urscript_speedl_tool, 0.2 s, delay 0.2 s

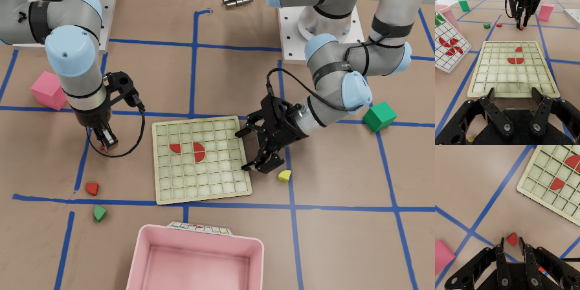R -213 799 458, 0 100 0, 59 0 -81, 40. L 109 807 444, -70 71 -9, -13 0 99, 89. Camera 817, 6 87 50, 100 -7 0

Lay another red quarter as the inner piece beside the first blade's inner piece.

speedl(in_tool([0.000, 0.000, 0.000, 0.00, 0.00, 0.00]), a=5) # right
rq_move(254) # right
speedl(in_tool([0.000, 0.000, 0.000, 0.00, 0.00, 0.00]), a=5) # left
rq_move(0) # left
